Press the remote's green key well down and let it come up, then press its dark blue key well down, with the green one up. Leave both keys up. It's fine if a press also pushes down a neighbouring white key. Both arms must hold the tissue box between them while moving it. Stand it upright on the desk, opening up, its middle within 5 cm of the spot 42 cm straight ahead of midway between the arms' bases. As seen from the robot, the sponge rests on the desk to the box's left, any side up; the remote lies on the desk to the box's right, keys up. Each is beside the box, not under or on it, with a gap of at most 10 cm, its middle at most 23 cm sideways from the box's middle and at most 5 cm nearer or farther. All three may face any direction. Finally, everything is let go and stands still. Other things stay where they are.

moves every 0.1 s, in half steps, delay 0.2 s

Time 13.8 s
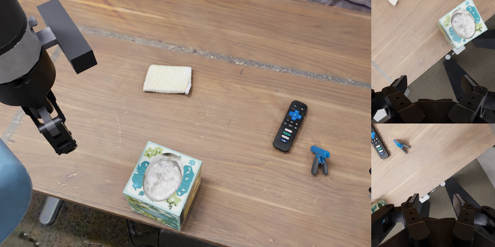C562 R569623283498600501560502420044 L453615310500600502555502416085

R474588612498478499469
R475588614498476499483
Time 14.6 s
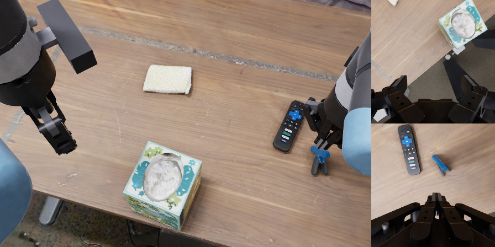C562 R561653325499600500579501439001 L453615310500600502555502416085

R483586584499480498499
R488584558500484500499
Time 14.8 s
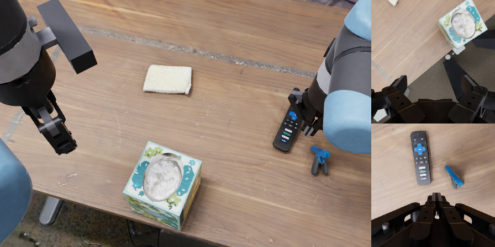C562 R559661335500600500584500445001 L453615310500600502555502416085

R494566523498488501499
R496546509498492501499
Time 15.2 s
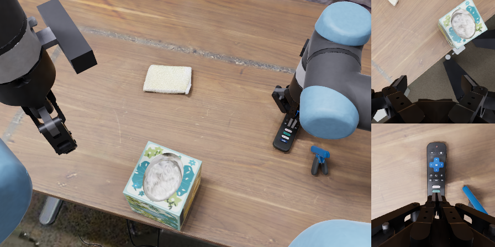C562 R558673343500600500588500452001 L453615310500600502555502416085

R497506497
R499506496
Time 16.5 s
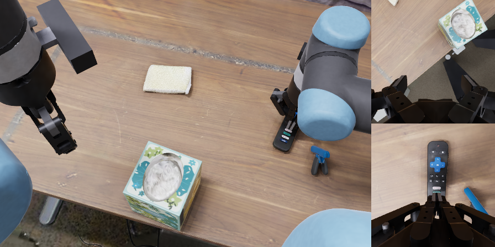C562 R558674342500600500588500453001 L453615310500600502555502416085

R499508498
R499516498
R501530498500502500499
R501540496
R501538496
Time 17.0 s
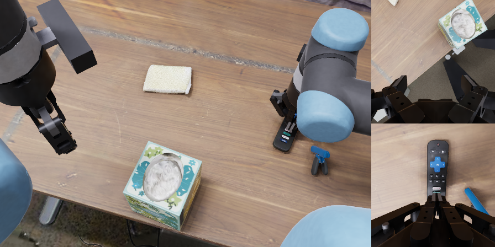C562 R558676342500600500588500453001 L453615310500600502555502416085

R501528498
R502516499
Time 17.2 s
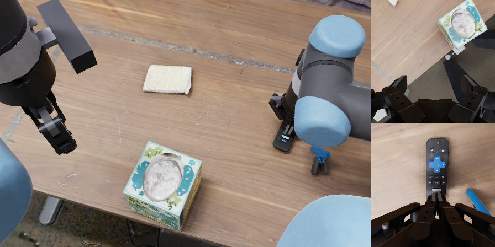C562 R558680342500600500588500452001 L453615310500600502555502416085

R502512499
R499508498
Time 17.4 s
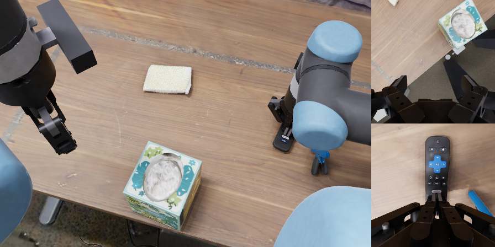C562 R558681342500600500588500452001 L453615310500600502555502416085

R499506498
R501504498
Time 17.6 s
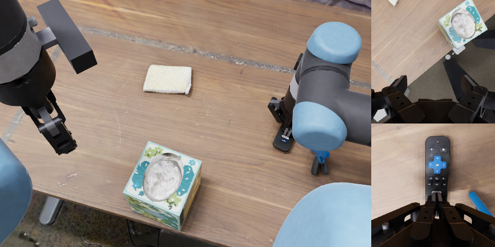C562 R558682342500600500588500452001 L453615310500600502555502416085

R501504498
R499506498
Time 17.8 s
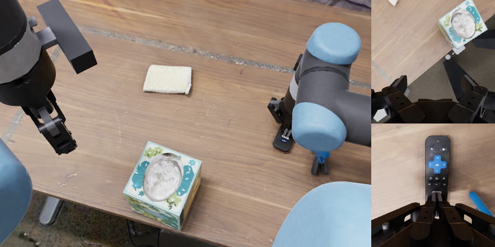C562 R558682342500600500588500452001 L453615310500600502555502416085

R500506500
R500504500
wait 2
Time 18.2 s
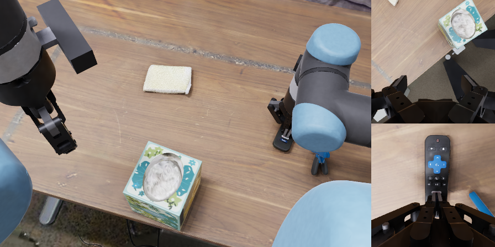C562 R558682342500600500588500452001 L453615310500600502555502416085

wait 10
R499494498
R499486498
R495480491
R492478486
R488486479
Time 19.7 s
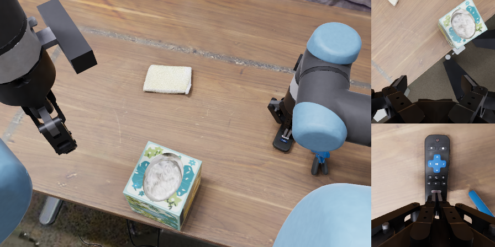C562 R558681341500600499588500452001 L453615310500600502555502416085

R486498475
R491510482
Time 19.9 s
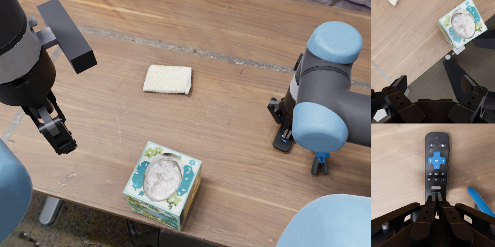C562 R557679340500600499588500452001 L453615310500600502555502416085

R495516491
R498512501
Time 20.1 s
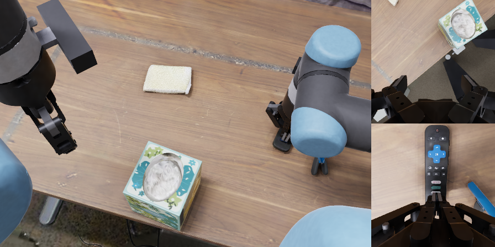C562 R556681337500600499588500452001 L453615310500600502555502416085

R498508499
hold
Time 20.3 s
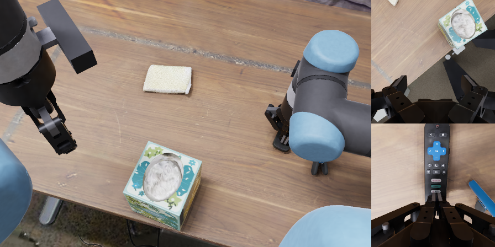C562 R555682337500600500588500452001 L453615310500600502555502416085

R500502500
hold
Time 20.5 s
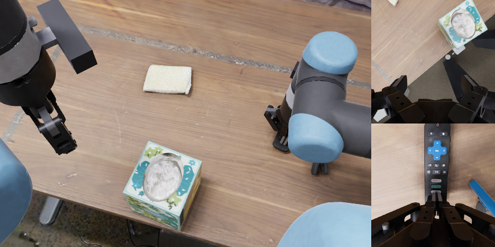C562 R555682337500600500588500452001 L453615310500600502555502416085

R500502500
R500502500
R500504500
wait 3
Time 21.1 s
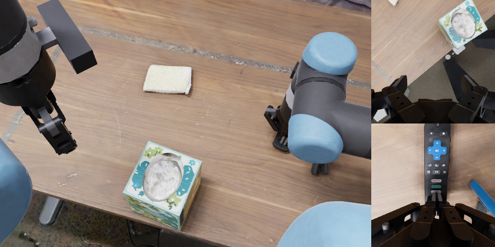C562 R555682337500600500588500452001 L453615310500600502555502416085

hold
R500490500500500500540
R500478500500500500540
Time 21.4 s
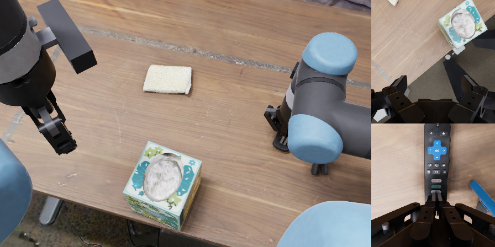C562 R555682338500600500588500452001 L453615310500600502555502416085

R508470514500500500540
R515472529500500500540
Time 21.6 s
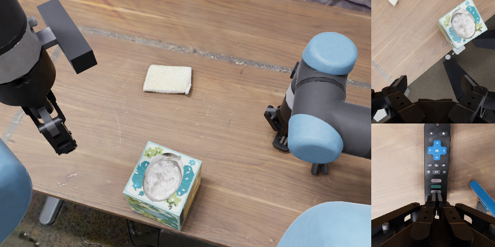C562 R555681337500600500588500452013 L453615310500600502555502416085

R523482543500500500537
R526492547500500500525
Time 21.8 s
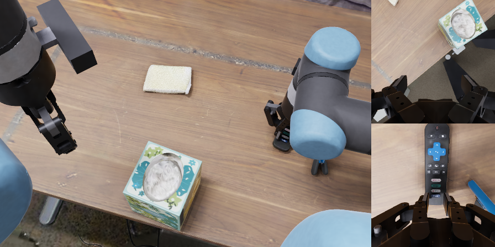C562 R556679340500600500588500452037 L453615310500600502555502416085

R525506543500500500514
R521514538
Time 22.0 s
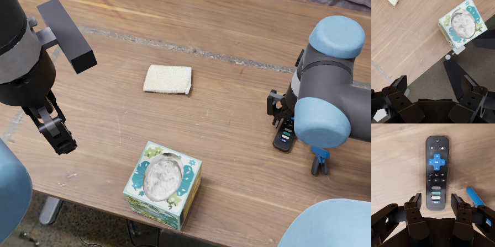C562 R559678344500600500588500452060 L453615310500600502555502416085

R513530523
R508536512
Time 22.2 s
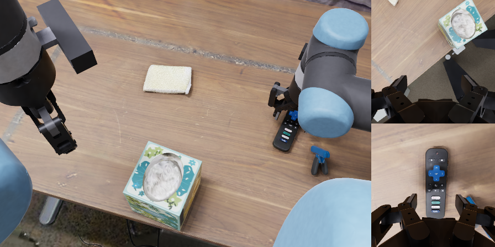C562 R560679347500600499588500452062 L453615310500600502555502416085

R503538503
R502532501
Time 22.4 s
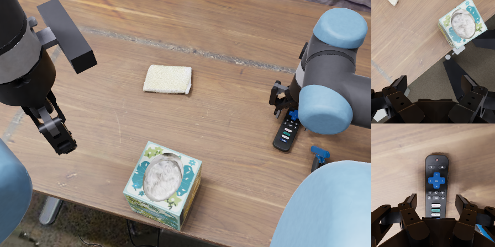C562 R561683348500600499588500452062 L453615310500600502555502416085

R502520501
R502508499
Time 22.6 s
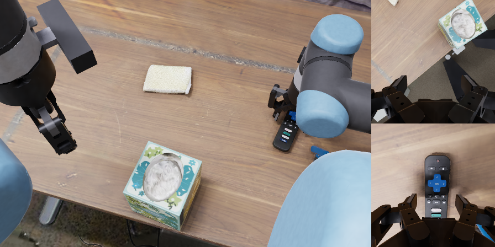C562 R561686349500600500588500452062 L453615310500600502555502416085

hold
hold
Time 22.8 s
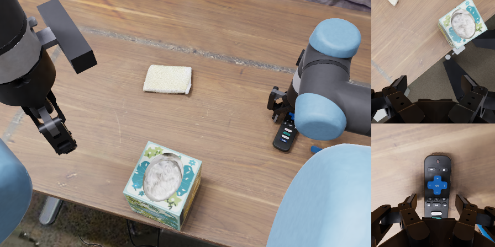C562 R561687349500600500588500452062 L453615310500600502555502416085

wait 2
R502500499500500500460
R500502500500500500460
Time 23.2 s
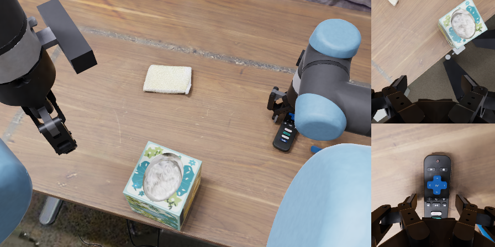C562 R561687349500600499588500452062 L453615310500600502555502416085

R500500500500500500460
R500498500500500500460
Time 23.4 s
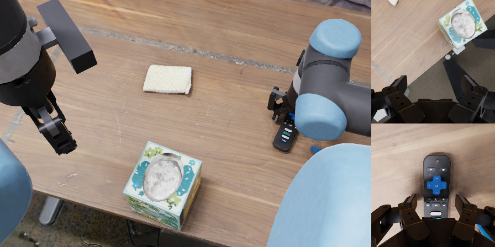C562 R561687349500600500588500452047 L453615310500600502555502416085

R499486498500500500462
R500482500500500500462
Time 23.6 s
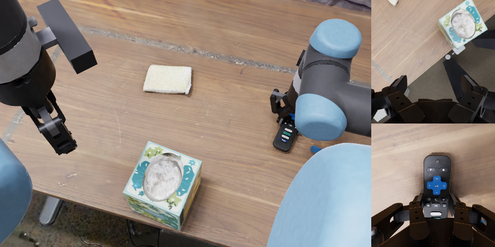C562 R561686348500600500588500452038 L453615310500600502555502416085

R500462500500500500462
R501452502
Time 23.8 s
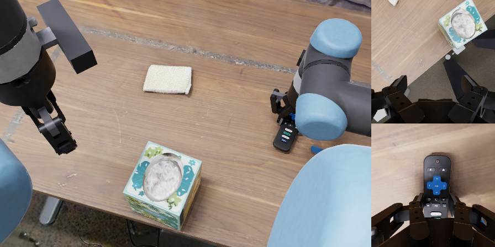C562 R561685348500600499588500452038 L453615310500600502555502416085

R501452502
R501464504
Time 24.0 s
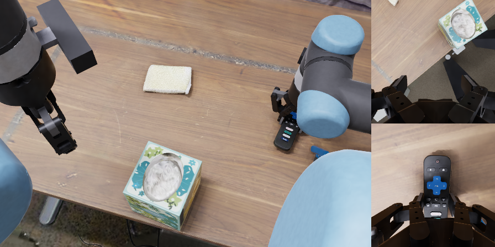C562 R561682348500600499588500452038 L453615310500600502555502416085

R501478504
R501486504
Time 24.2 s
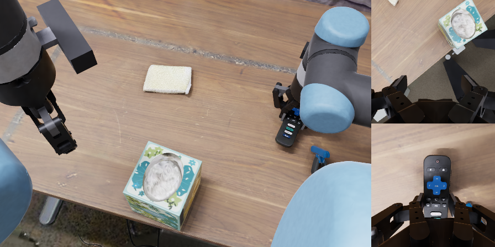C562 R561679348500600499588500452038 L453615310500600502555502416085

R501492502
R501492502
